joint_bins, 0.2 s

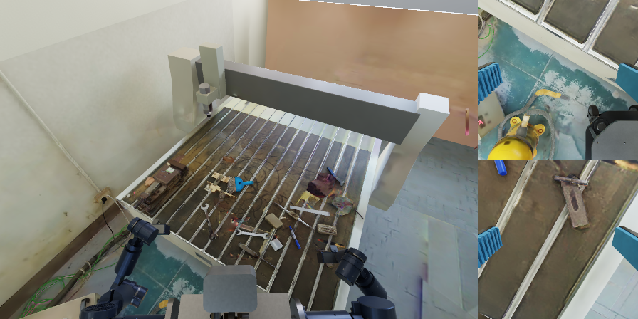R joints 120 -66 61 132 34 -127 -130, 310 -436 144, 29 -1 -96, -3 -100 0, 92. L joints -113 -78 114 -117 -13 115 -28, 475 427 131, 34 1 -94, -2 -100 -2, 92. Camera -72 -34 1257, 69 1 -72, -1 -100 -3

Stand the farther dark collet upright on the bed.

128 128 128 128 128 128 128 254 115 125 122 162 135 100 147 252
